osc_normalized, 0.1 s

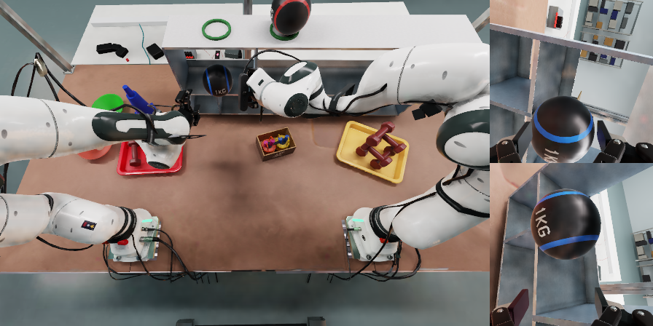R 539 20 303, 73 42 -55, 62 -4 79, 77. L 500 242 276, 96 -17 -21, 24 20 95, 77. Camera -46 20 935, 35 1 -94, 0 -100 -1

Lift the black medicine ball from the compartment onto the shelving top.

[0.004, 0.005, -0.002, 0.000, 0.000, 0.000, -0.75, 0.000, 0.000, 0.000, 0.000, 0.000, 0.000, -0.75]
